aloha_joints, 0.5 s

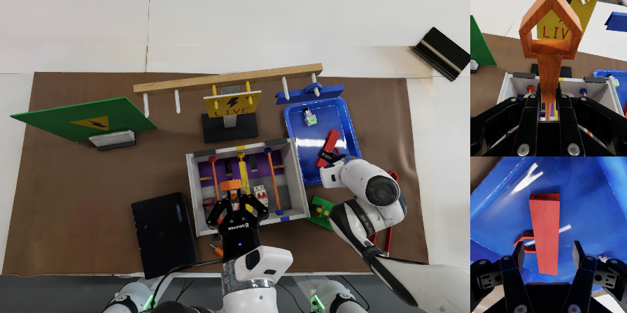R joints -4 3 8 -139 -27 161 -123, 572 -360 67, 37 -11 -92, 46 88 8, 59. L joints 20 -40 -65 -124 9 141 -66, 452 10 354, 79 11 -60, 19 -98 7, 20. Camera 454 18 866, 15 -2 -99, 0 -100 2
[0.355, -0.703, -1.136, -2.166, 0.152, 2.467, -1.148, 0.23, -0.062, 0.048, 0.135, -2.422, -0.473, 2.817, -2.141, 0.67]

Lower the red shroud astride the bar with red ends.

[0.376, -0.708, -1.169, -2.195, 0.159, 2.518, -1.176, 0.00, -0.062, 0.048, 0.135, -2.421, -0.473, 2.817, -2.141, 0.68]
